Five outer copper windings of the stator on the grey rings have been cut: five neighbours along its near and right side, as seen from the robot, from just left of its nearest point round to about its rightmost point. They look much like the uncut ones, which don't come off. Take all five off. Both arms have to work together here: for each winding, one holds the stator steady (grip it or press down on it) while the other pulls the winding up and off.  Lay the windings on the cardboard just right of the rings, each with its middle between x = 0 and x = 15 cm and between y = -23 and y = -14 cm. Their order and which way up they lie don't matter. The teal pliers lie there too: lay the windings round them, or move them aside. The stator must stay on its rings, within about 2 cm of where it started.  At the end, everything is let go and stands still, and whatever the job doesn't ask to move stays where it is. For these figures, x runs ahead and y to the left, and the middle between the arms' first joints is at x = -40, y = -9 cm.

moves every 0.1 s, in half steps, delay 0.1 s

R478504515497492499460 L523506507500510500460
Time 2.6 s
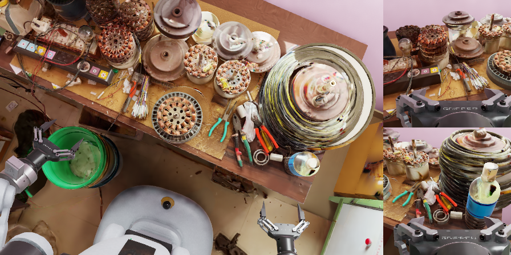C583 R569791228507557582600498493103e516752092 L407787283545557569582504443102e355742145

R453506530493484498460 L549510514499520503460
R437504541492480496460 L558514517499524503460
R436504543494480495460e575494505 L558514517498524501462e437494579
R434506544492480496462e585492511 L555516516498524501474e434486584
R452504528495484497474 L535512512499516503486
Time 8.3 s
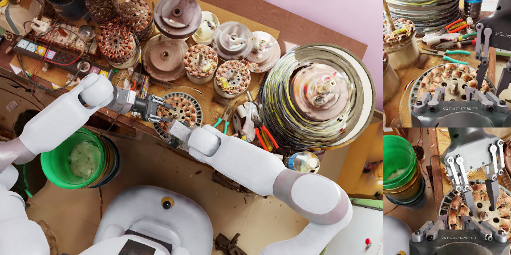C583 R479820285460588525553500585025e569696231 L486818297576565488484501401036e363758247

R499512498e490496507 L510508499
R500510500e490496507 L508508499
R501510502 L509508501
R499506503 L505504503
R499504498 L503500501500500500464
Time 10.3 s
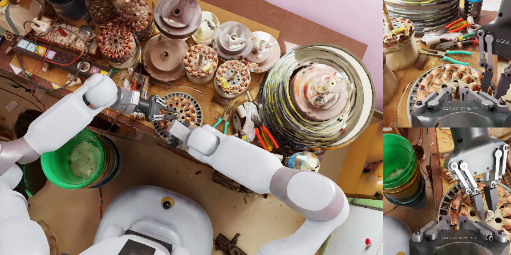C583 R479822285460588525553499585013e568696232 L488820296576564488484501401015e365759247

R499490498
R500482500
R498474501
R499466509
R499462509
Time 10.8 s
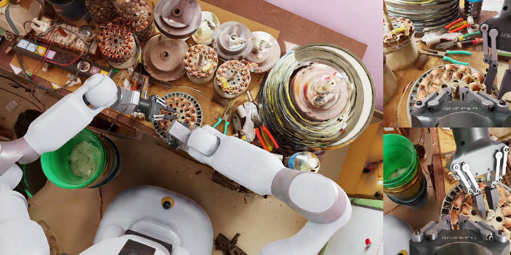C583 R479819284460589524553500585013e568694231 L488820296576564488484501401015e365759247

R500460506
R497474505
R498488507
R499496504
R499496504
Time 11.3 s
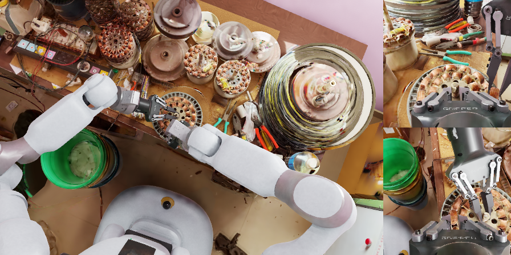C583 R479814284460588524553500585013e569691230 L488820296576564488484501401015e365759247

R500496506e495490504
R500496506e495490504
R499496504
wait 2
R525498494500494500490
R551498484500486500490
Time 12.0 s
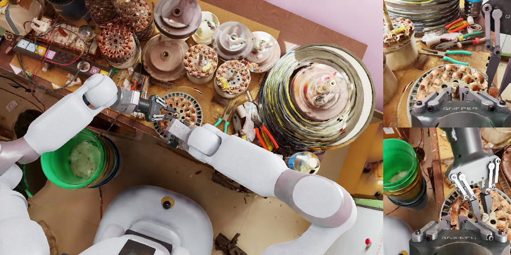C583 R479813284459588524551500586013e570689229 L488820296576564488484501401015e365759247

R574500481500484500490
R575500478500484500490
R576500480499484498490
R551500488499492498490
R549498491500492500490e526500471
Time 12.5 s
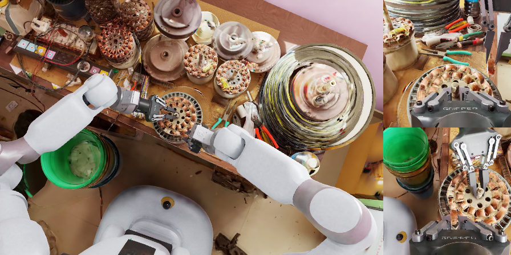C583 R496813280457588518538500592013e576685222 L488820296576564488484501401015e365759247

R559498481500484500490e532502463
R574500483500484500490
R574502481500484500490
R576506482500484500490
R549504491500492500490
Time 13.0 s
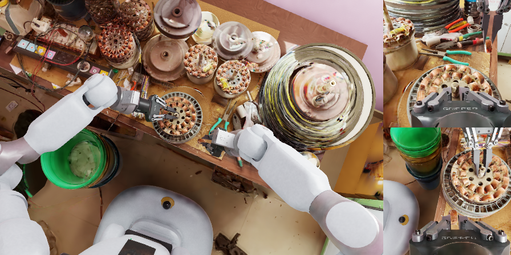C583 R511814274454588511522500598013e582684215 L488820296576564488484501401015e365759247

R548516491500492500490e515514483
R551526484500484500490e518524484
R543524489497492499490
R527534493498492501490
R523546493501486502490
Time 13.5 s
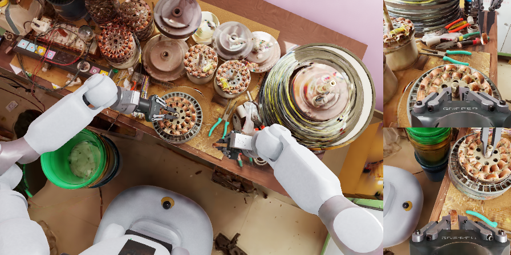C583 R521818272453588506512499599013e585687212 L488820296576564488484501401015e365759247

R524546490499490498490
R513538494499494498490
R504534499500494500490
R503534497498494501490
R504526499e499526504
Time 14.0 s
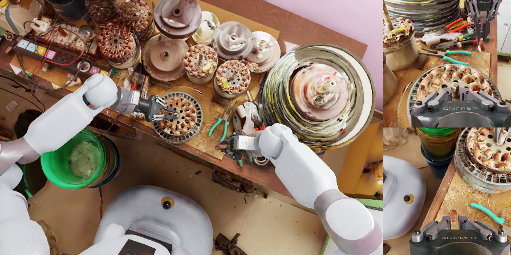C583 R524828271453588503505500600013e583693215 L488820296576564488484501401015e365759247

R504522499e503524501
R500516500
R500514500
R498512501
R498514501
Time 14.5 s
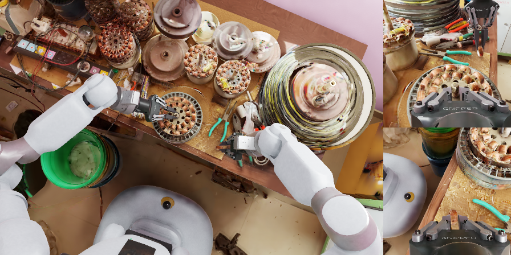C583 R524832270453588502505500600013e583697216 L488820296576564488484501401015e365759247

R500514500
R500510500
R498504501500498500514
R500504500500498500511
R500504500500500500509
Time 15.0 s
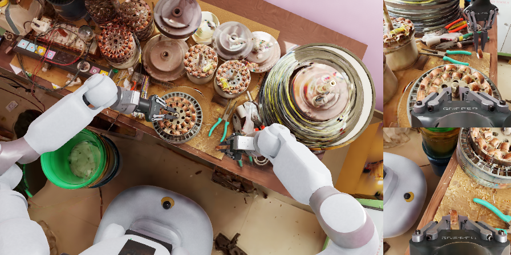C583 R524834270453588502504500600022e583698217 L488820296576564488484501401015e365759247

hold
hold
hold
R500474500499500498500
R500446500
R482414508501500496500
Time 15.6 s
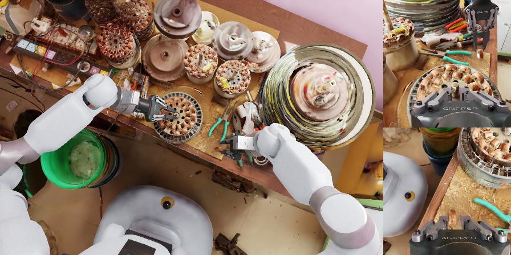C583 R524830270454589501504501600023e583696216 L488820296576564488484501401015e365759247

R462402512502500493500
R436426518503496495500e494470500
R428462519501496496500e486498517
R425480515499498496500
R452488509
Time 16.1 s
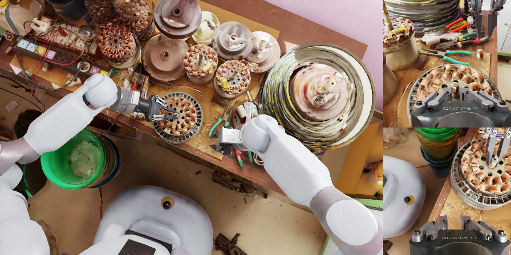C583 R511815275459591502505500600023e581688218 L488820296576564488484501401015e365759247

R452494513
R443498520501500496500
R425498522
R452498513e484520522
R454500515499500498500e483524520
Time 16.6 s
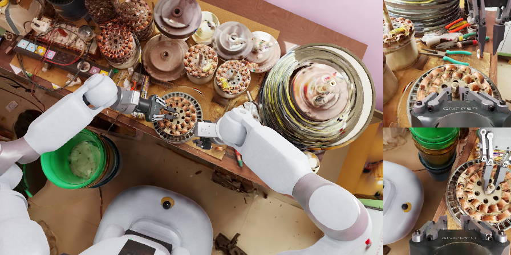C583 R498814278461592502503500600023e574689225 L488820296576564488484501401015e365759247

R447502519
R438498517499498498500
R462500512
R474510510
R483520507
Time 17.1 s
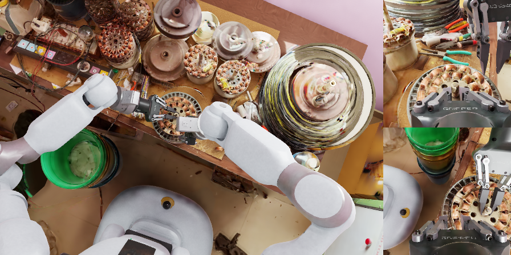C583 R488815282463593501504500600023e569693231 L488820296576564488484501401015e365759247

R485522505
R491512505
R495510504
R499512503
R498514501
